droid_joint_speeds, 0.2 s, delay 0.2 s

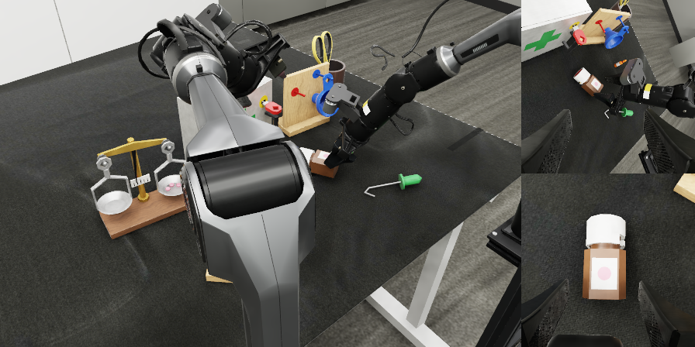R joints 22 98 -52 4 15 -11, 379 -187 64, 47 22 -86, 43 -90 0, 67. L joints -18 98 -93 -45 57 11, 372 31 313, 26 -76 -60, -42 -65 64, 66. Camera -143 470 685, 59 -50 -64, -65 -76 -1

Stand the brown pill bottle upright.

[0.01, 0.16, -0.04, 0.03, -0.12, -0.03, 0.37, 0.00, 0.00, 0.00, 0.00, 0.00, 0.00, 0.38]
